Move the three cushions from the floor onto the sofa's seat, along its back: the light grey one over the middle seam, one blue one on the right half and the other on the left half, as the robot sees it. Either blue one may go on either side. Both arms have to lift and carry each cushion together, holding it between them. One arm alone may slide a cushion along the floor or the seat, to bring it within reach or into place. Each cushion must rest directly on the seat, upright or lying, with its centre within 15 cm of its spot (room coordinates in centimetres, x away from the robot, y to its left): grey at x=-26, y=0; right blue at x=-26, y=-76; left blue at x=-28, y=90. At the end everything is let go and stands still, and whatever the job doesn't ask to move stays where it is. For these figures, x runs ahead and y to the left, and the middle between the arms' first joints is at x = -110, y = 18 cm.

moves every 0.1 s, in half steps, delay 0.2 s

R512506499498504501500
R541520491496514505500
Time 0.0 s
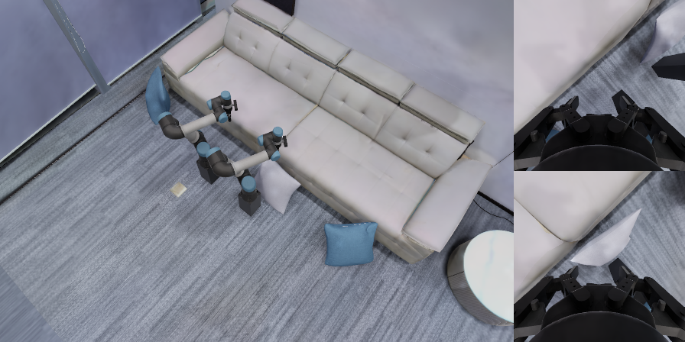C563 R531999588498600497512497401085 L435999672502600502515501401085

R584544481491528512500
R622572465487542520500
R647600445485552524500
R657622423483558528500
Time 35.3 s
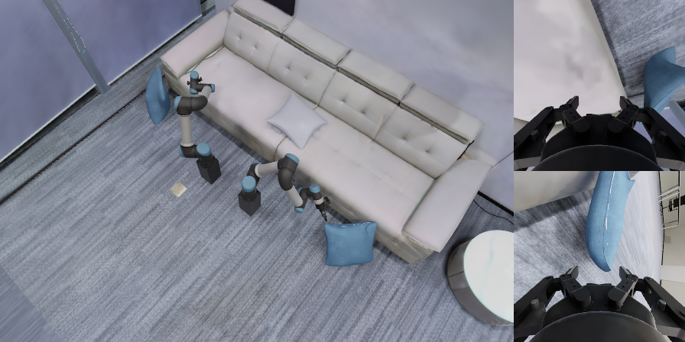C563 R632999468535569436506430429085 L331999799479588543407496463085

L312562455479500509500
L258578433473500511500
L289572427478502507500
L325562430481502505500
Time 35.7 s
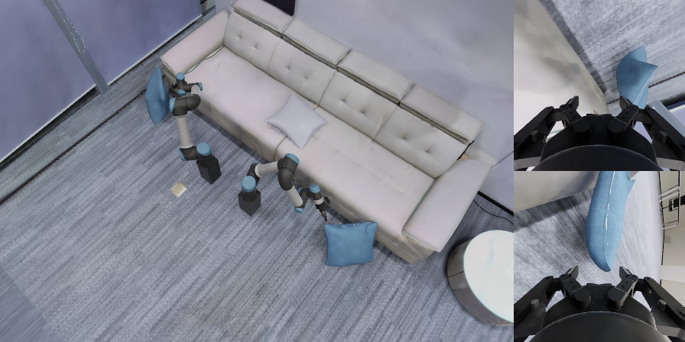C563 R632999468535569436506430429085 L295999792473591531408485464085

L361552437485502504500
L400540451487500503500
L439528466493500500500
L471516482
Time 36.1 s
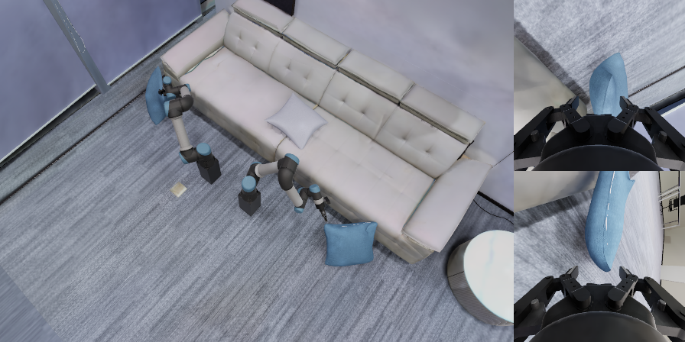C563 R632999468535569436506430429085 L269999781471593523408479468085

L491510492
L496510495
L496510495
L496510495
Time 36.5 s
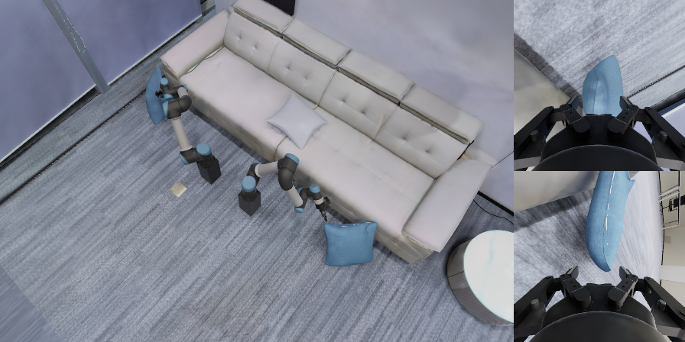C563 R632999468535569436506430429085 L265999780471593522408479468085

L498506497
L499504498
hold
hold
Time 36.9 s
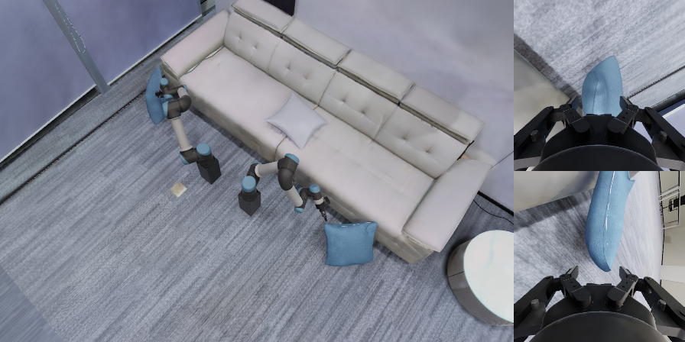C563 R632999468535569436506430429085 L265999779471593521408479468085

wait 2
R504504492503500500500 L498512504
R508510484 L494522509498502501500
R510516477504498502500 L491530512
R512518476 L491528514500504500500
R512516476504496502500 L491526514
R511514479 L491524514501504502500
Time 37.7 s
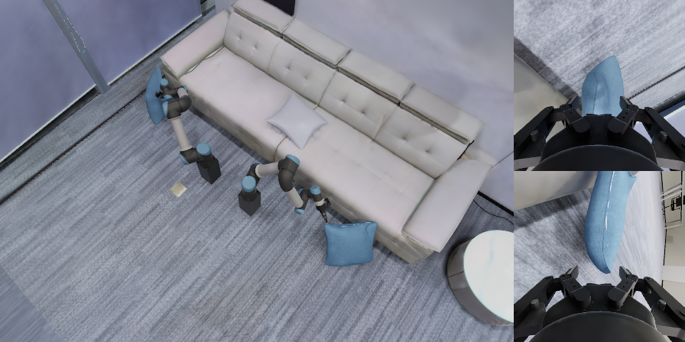C563 R634999465535570438508432427085 L264999781471594520407479469085

R509510486 L493518510
R509512488 L494516509
R509512488 L494514509
R509514488 L494514509
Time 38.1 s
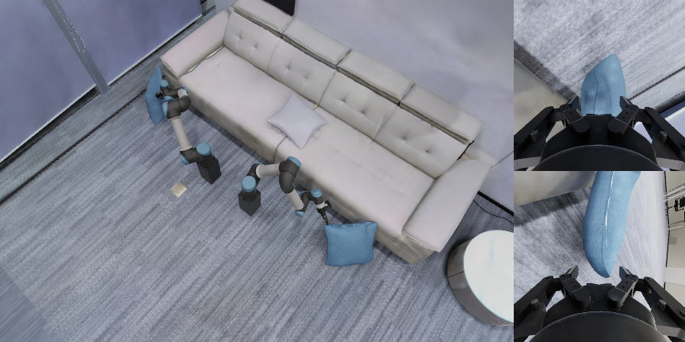C563 R635999461535571439509433427085 L263999782471593521407478470085

R507512490 L493514508
R507512492 L493512508
R507510492 L493510508
R507508492 L495508506
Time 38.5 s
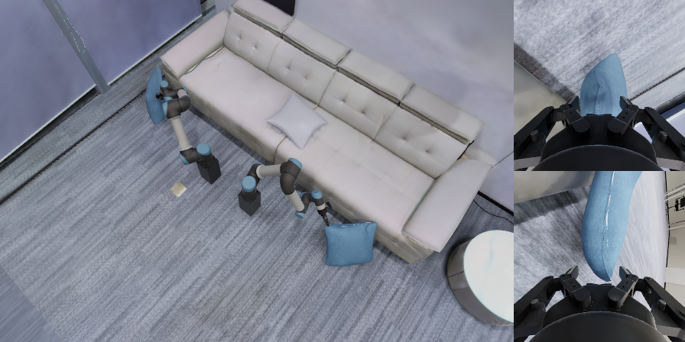C563 R636999459535571439509433427085 L262999783471593521407478470085

R507506492 L495508506
R504504495 L496504505
R505504496 L496502505
R505504496 L496502505
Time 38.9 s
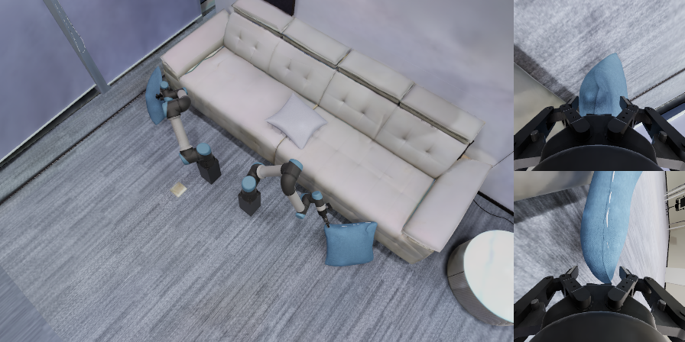C563 R637999458535571439509433427085 L261999784471593521407478470085

R505506496 L496504505
R504506495 L498504507
R503504498 L499504506
R503502498 L498502504
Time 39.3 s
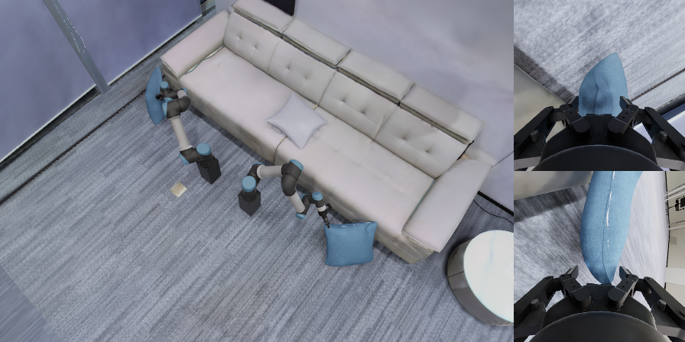C563 R638999457535571439509433427085 L261999784471593521407478470085

R503502498 L498500504
R503502498 L498500504
R503502498 L498502504
R504502499 L498502504
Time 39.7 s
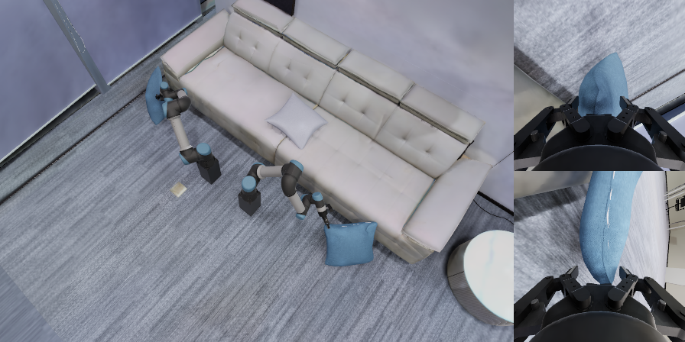C563 R638999457535571439509433427085 L260999784471593521407478470085

R503504498 L496502505
R503504498 L498502507
R503502498 L496502505
R504500499502498499494 L498500504
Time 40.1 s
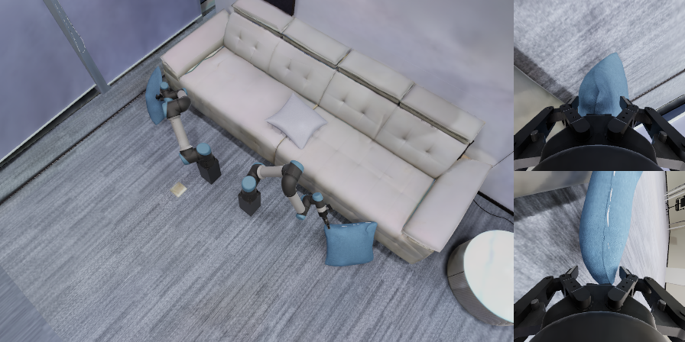C563 R638999456535571439509433427085 L260999784471593521407478470085

R503500500502498499494 L500496503
R501500502502498499485 L501494504502500499487
R500496503500500500490 L501494504502500499487
R500496503500500500482 L500494503500500500478
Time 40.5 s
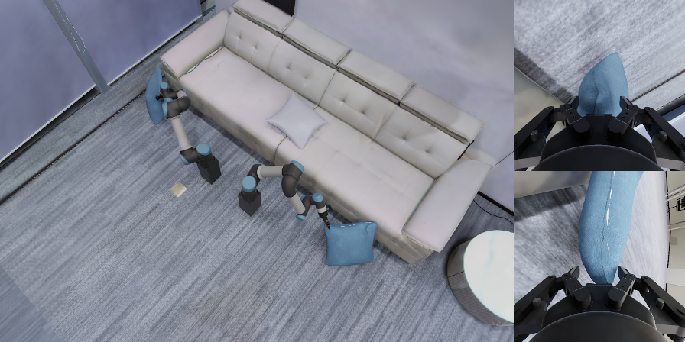C563 R639999456536571440509433426079 L260999784471593521407478470084

R498496504500500500490 L500494500500500500490
R500496503500500500480 L502494499500500500480
R500496503500500500486 L503494500500500500488
R500498503500500500460 L503496500500500500460
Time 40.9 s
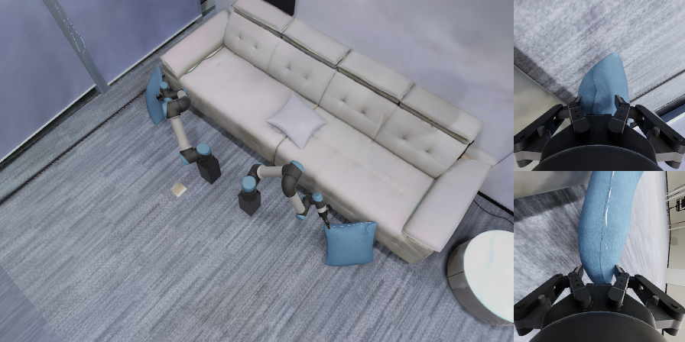C563 R638999456536571440509433426063 L260999785472593521407478470063

R500498503500500500460 L501496502500500500460
R500498503500500500460 L501496502500500500460
L501496502
L500496500
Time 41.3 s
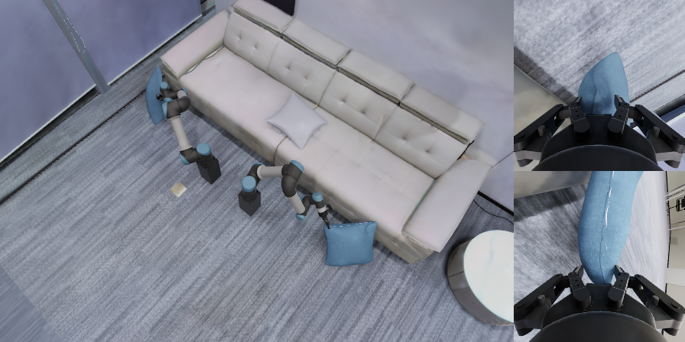C563 R638999456536571440509433426063 L260999785472594521407478470062

L501496502
L501496502
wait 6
R494486499501500504490 L502488496496500498490
R489472498502500509490 L504478489493498498490
R480470500505502506490 L511478484493496498490
R474478502507504502490 L513488485497494500490
R470484503508504501490 L517496482
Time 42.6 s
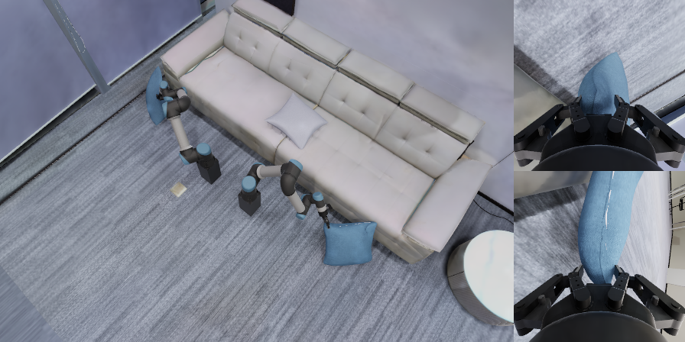C563 R637999457533573441512434425063 L261999783472594518407478470062

R470484503507504502490 L515498481499494498490
R471484502507504502490 L515498481
R476488501507504502490 L512500486499494498490
R475490504508504501490 L516502485
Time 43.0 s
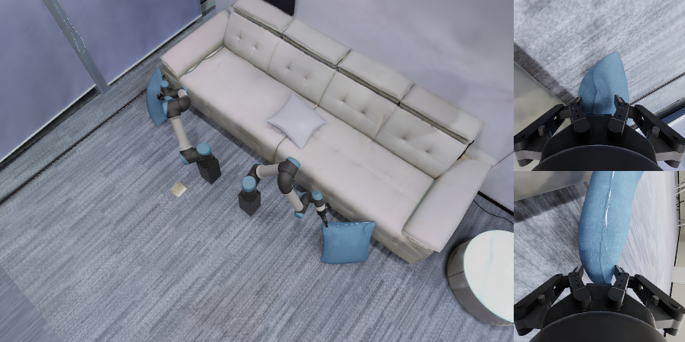C563 R632999458531576443510438422063 L264999780473595516408479467061

R474492509507504500490 L519502485500494500490
R474492515507504500490 L524502482500494500490
R474490515507504500490 L523502485500492500490
R474490515508504501490 L523502485498494501490
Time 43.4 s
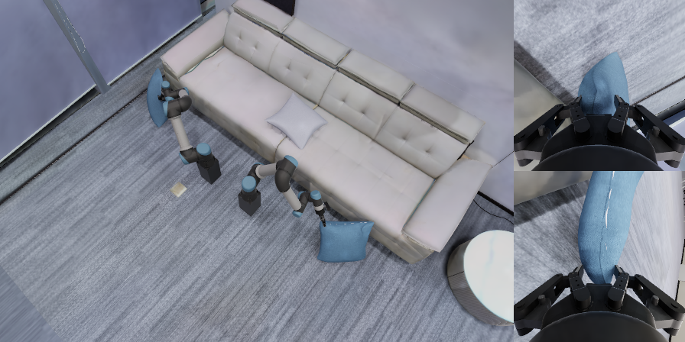C563 R627999460530579446509442419063 L267999778472595515409479464061

R474492515508504501490 L522502486498494501490
R476496518506504501490 L520502487
R477498520504504499490 L520502487500494500490
R477498523 L520502487
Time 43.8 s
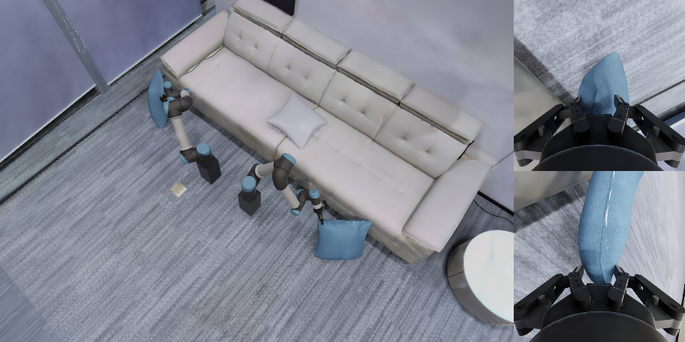C563 R623999464528581449507445416062 L271999776472595514410479461061

R477496523504504499490 L521502484500494500490
R478498524 L519502485500494500490
R478498524504504499490 L520504487500494500490
R479498526 L520504487
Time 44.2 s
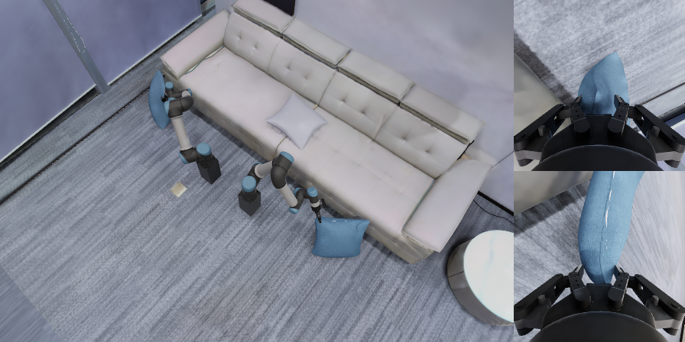C563 R619999468528582450505447415062 L275999773471595513411479459061

R478496524503504500490 L522504486500496500490
R487498515 L513502490
R487500515 L513502490
R485502519 L512502489500496500490
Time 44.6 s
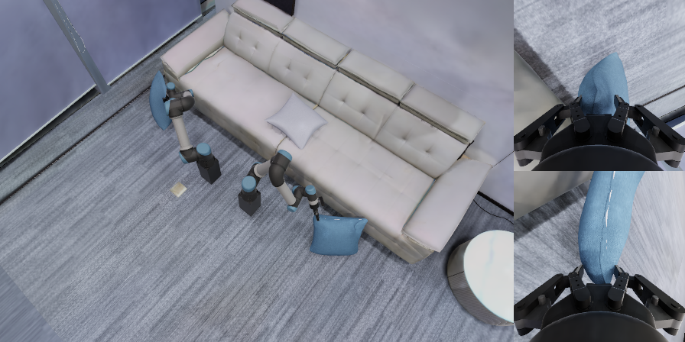C563 R615999472527583451503449414062 L279999772471595512413479456061

R478502527 L516502485
R477500525501502502490 L516502485500494500490
R478500524 L518504484
R478500524500504500490 L519504485500494500490
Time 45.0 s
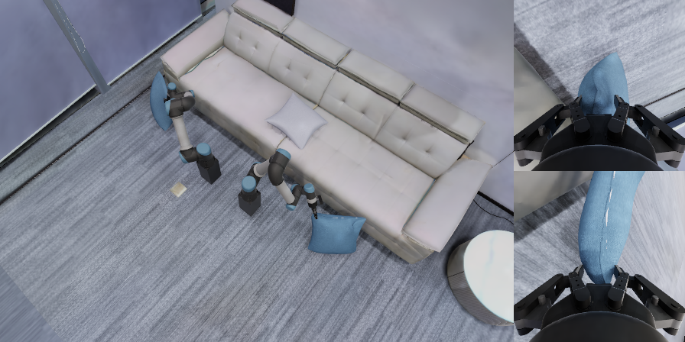C563 R612999476526583451503449414062 L281999770471595512413479454061

R478502524 L516504485
R478500524 L516502485500496500490
R480500523 L516502485498496501490
R478500524500502500490 L517502487
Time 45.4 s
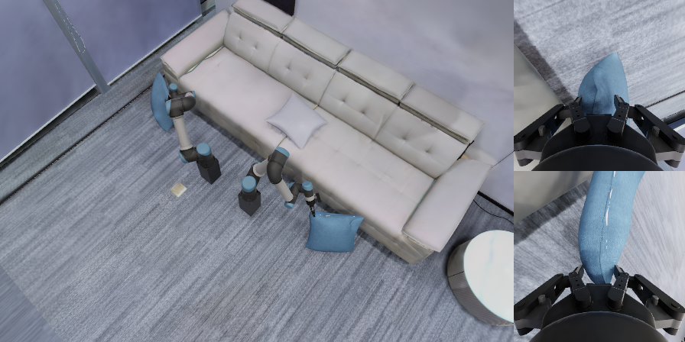C563 R608999481525583451502449414062 L284999767471595511415480452061

R478500524 L516504485500496500490
R478500524 L518504484500496500490
R478500524500502500490 L518504484
R477502523 L517504487498496501490
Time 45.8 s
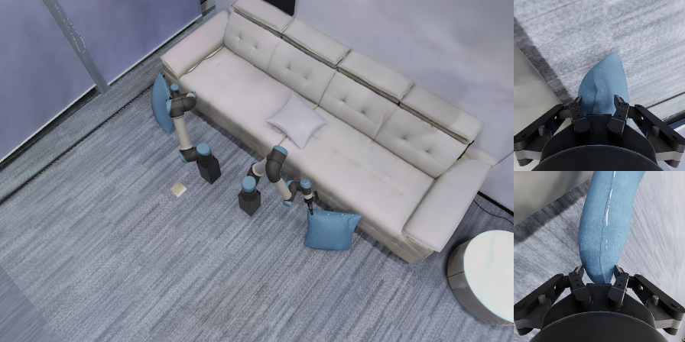C563 R604999485525583451501449414062 L287999765471595510416479450061

R477500523 L516504485
R479500521500502500490 L516504485500496500490
R480500523 L517502482
R478502524 L516504485500496500490
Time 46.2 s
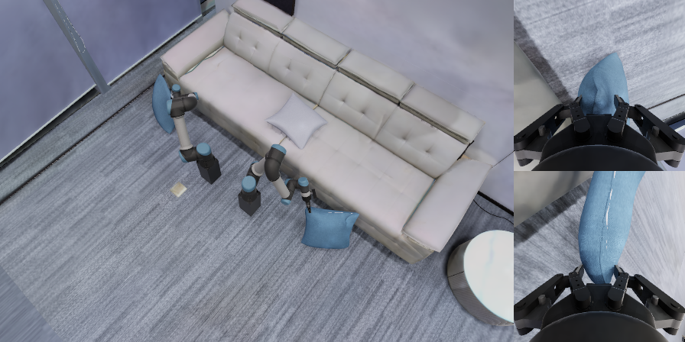C563 R600999489525583451500449414062 L290999763470595510417479449061

R477502525500502500490 L518502484500496500490
R477500523 L517504487
R477500523 L518502484500496500490
R477500523 L516504485
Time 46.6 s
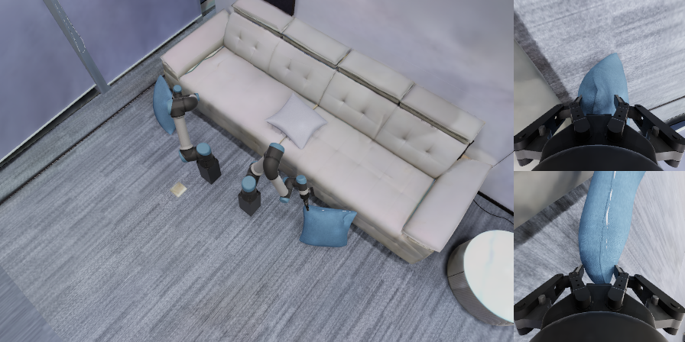C563 R596999494524584451499449414062 L294999761470595509418479447061

R478502524500502500490 L518504484500494500490
R482500519 L513504487
R482500519 L513504487
R480500520 L515504486498498501490
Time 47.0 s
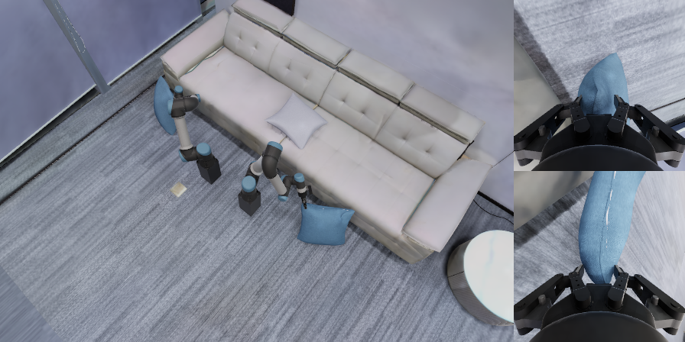C563 R593999498524584450498449414061 L297999759470595509419480444061

R478502524500502500490 L518504484
R478502524 L518502484498496501490
R478502524 L517504482
R475502524500502500490 L518504484500496500490
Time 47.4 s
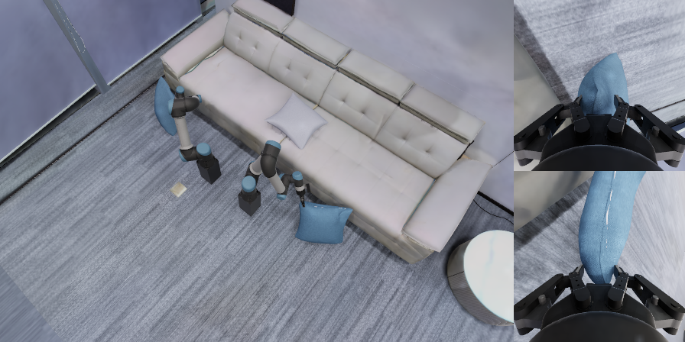C563 R589999502523584450498449414061 L299999757469595508420479444060

R475500524 L518504484
R479500521 L516504485500496500490
R479500521 L516504485
R479502521498502501490 L516504485500496500490
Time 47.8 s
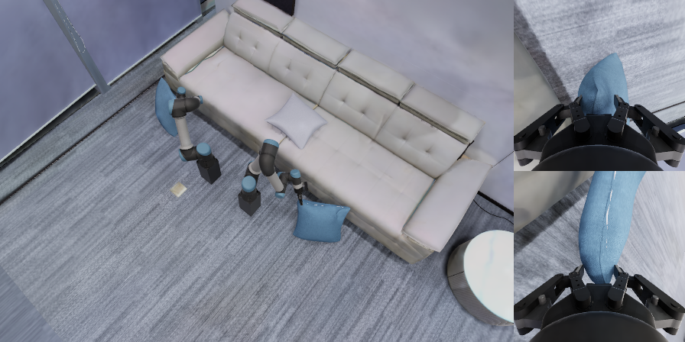C563 R585999506523584450497449414061 L303999754469595508421479442060

R477502525 L516502485
R478502524 L516504485500496500490
R475502524 L516504485
R477502523500502500490 L518504484
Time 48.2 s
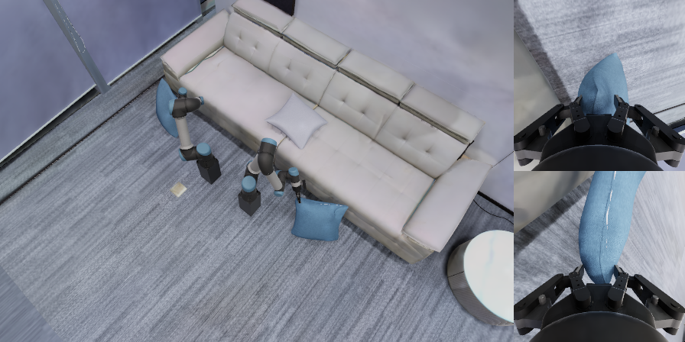C563 R581999511523583449496449414061 L305999752469595507422479441060

R475502524 L518502484498496501490
R478500524 L516504485
R484500515 L510504490
R484502515 L510504487
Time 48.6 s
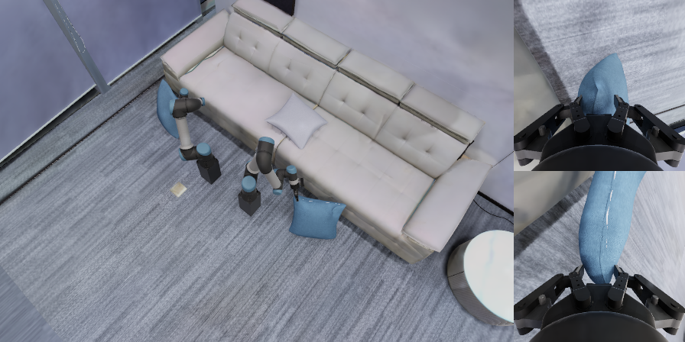C563 R577999515522583449496449414061 L309999750469595506424479439060

R481502517501502502490 L513504487500498500490
R475502524 L518504484
R477500523 L516504485500496500490
R477502523 L517504482
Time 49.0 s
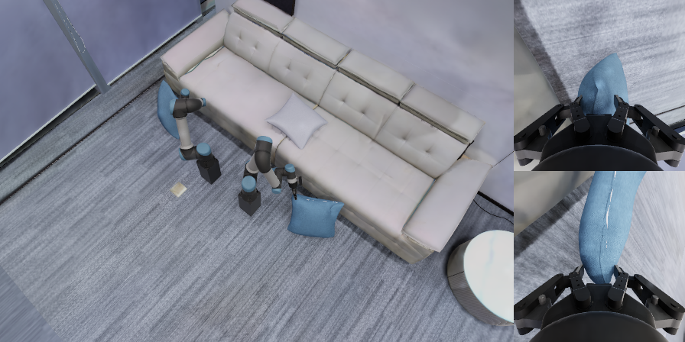C563 R574999518522584450495449414061 L311999749469595506424479438060

R477502523 L518504484
R475502524500502500490 L518504484500498500490
R482502516 L512502489
R483502518 L510504487
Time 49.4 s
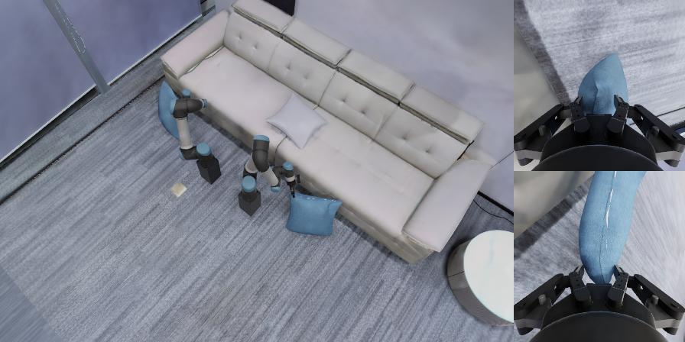C563 R570999523522584450495450414061 L314999746469595506425479437060

R482502519 L513504487498498501490
R475502524 L518504484
R476502521 L518504484500496500490
R476502521498502501490 L517504482
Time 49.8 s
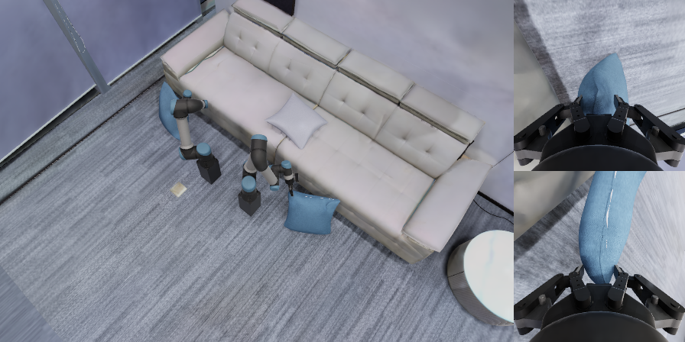C563 R567999526522584450494450414061 L317999745469595505426479436060

R475502524 L518504484500496500490
R475500524 L518504484
R482500516 L512504489
R484502515 L510504487
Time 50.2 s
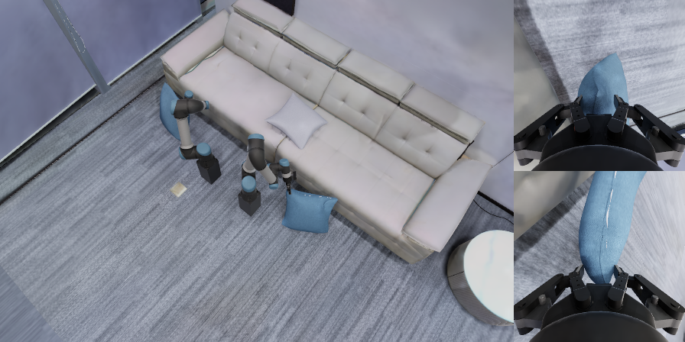C563 R562999531521583449494449414061 L320999742469595505427479435060

R481502517 L512504486498498501490
R476502521 L518504484498496501490
R474500522500502500490 L518504484
R476502521 L518504484
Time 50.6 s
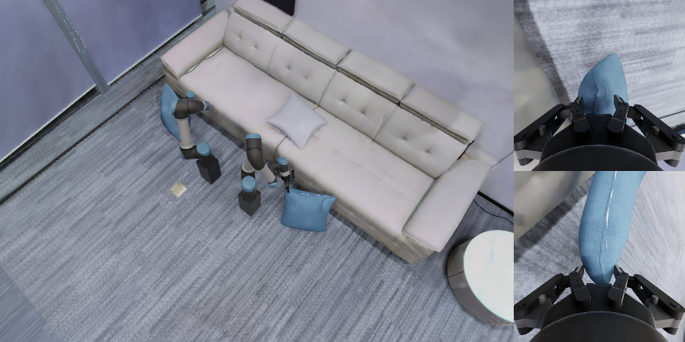C563 R559999534521583449494449414061 L322999740468595504428479434060

R475502524 L517504482500498500490
R476502521 L515504483
R475502524 L515504483500496500490
R483502513 L512504489
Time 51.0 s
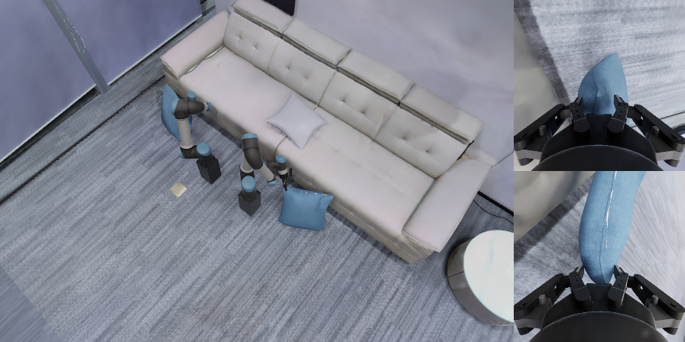C563 R555999538521583449493449414061 L326999738468595504429479433060

R482502516 L513504487
R479502516500502500490 L513504485
R474500522 L517504482
R476500521 L516504485500498500490
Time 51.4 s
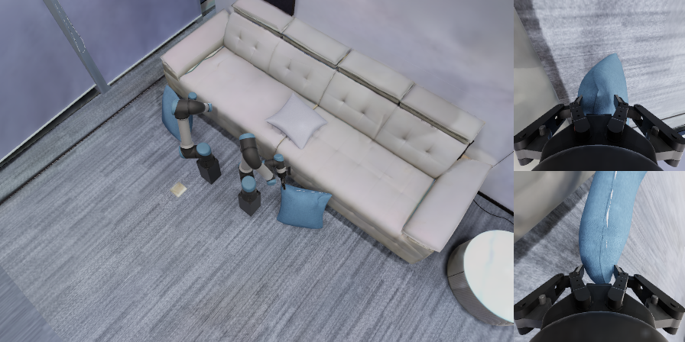C563 R551999542521583449492449414061 L328999736468595504429479432060

R476500521 L516504485
R476502521 L518504484500496500490
R476502521500502503490 L517504482
R477502523 L517504482
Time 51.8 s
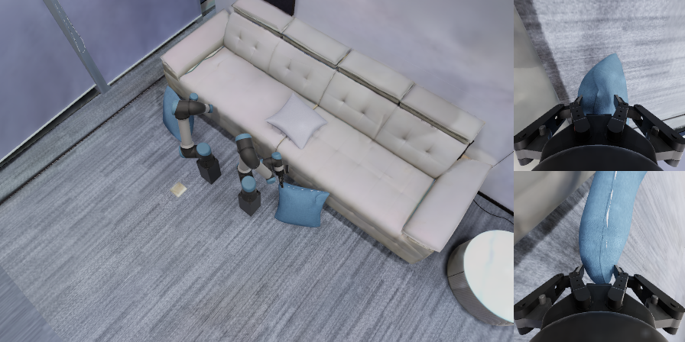C563 R547999546521584449492450414061 L331999734468595504430479432059

R477502523 L515504483497498500490
R477500523 L516504485
R477500523 L518504484
R477500523 L518504484500498500490
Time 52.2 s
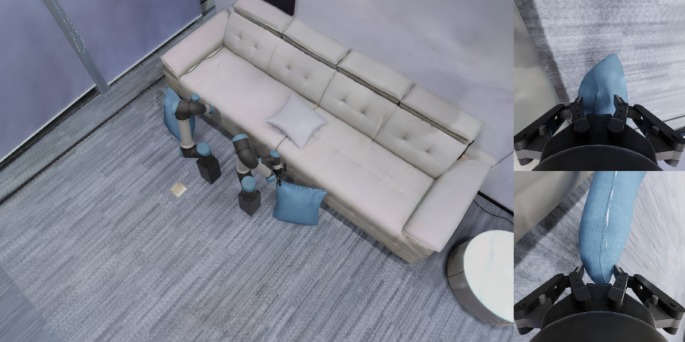C563 R542999550519584449492449414060 L334999732469595503431479431059

R477500523 L518504484
R478500524 L515504483
R478500524 L517504482498498501490
R481500522500502500490 L513504485
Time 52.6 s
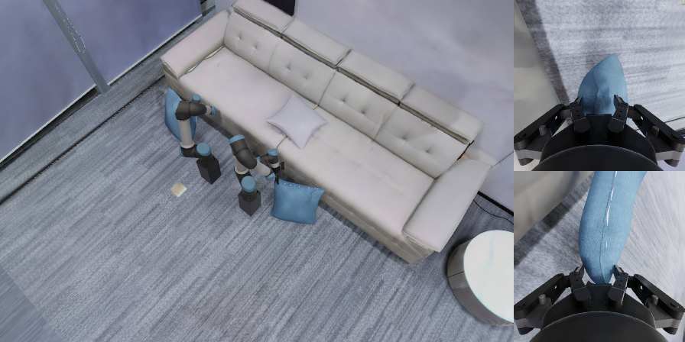C563 R538999554519584449492449414060 L337999730469595503432479430059

R481500522 L516504485
R481500522 L515504483500498500490
R478500524 L517504482
R478500524 L517504482
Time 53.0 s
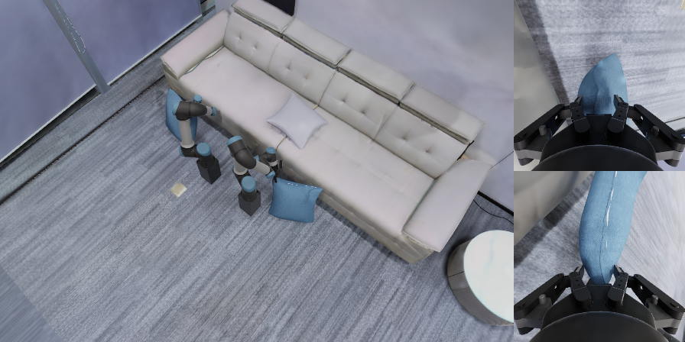C563 R534999557519584448491449414060 L340999728468595502432479429059

R478500524 L518504484498498501490
R478500524 L518504484
R478500524 L517506482498496501490
R485500519 L511506484
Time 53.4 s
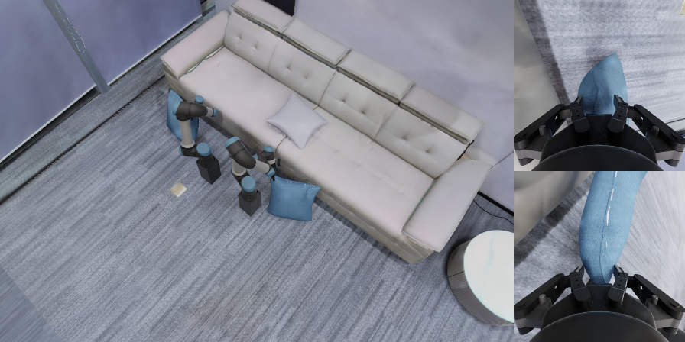C563 R530999561519584448491449414060 L344999726468595502433479428059

R483500518 L511504484
R482500519 L512504486
R477500525500502500490 L517504482
R478500524 L517506482499498498490
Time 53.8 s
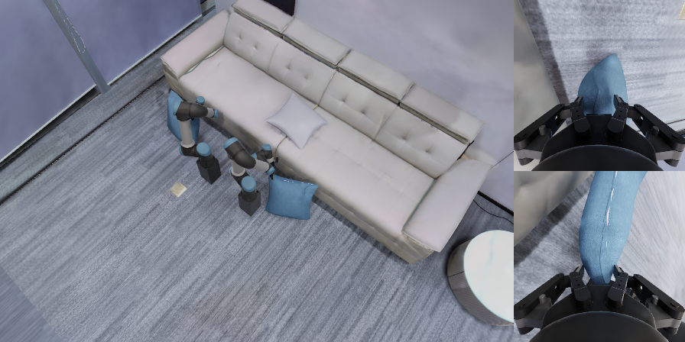C563 R526999565519584448491449414060 L346999724468595502434479428059

R478502524 L517504482
R477502523 L517504482
R477502525 L518504481
R479500521 L514506482498498501490
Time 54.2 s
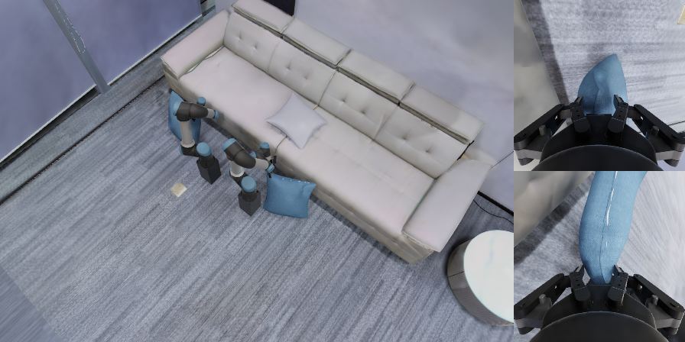C563 R522999569519584448490449414060 L349999722469595502435480427059

R480502523 L515506483
R479502521 L515506483
R478502524 L517504482
R477500523 L515504481498498501490
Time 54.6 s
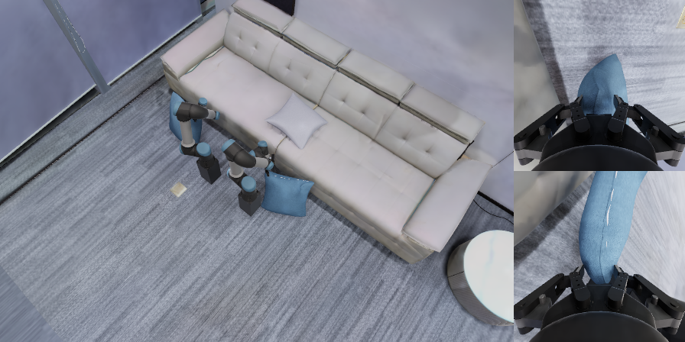C563 R518999573519584448490449414060 L352999719468595501435479427059

R477500525 L515504481
R475502524 L515506481
R477502525500502500490 L515504483497498500490
R479502521 L513504485
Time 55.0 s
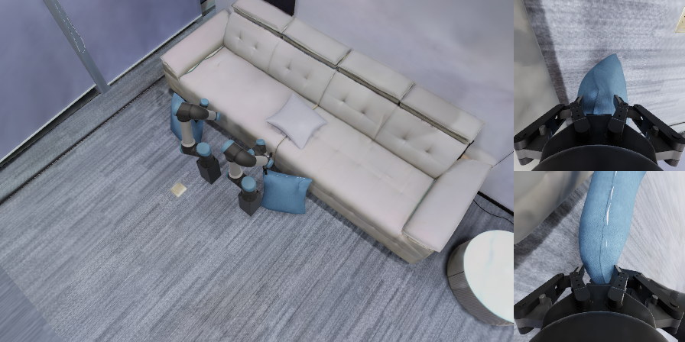C563 R513999577519584448490449414060 L356999717468595501436479426059

R479502521 L515504483
R479502521 L515504483500498500490
R478502524 L517504482
R478502524 L515504483
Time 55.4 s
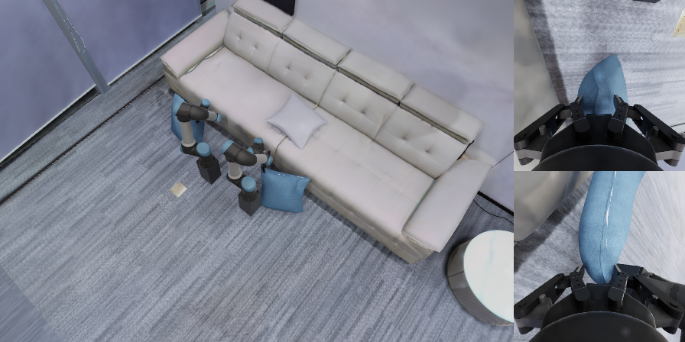C563 R509999581519584449489450414059 L358999715468595500436479426059

R478502524 L517506482
R477502525 L517506482
R478502527 L517504482498498501490
R478504524498502501490 L515504483
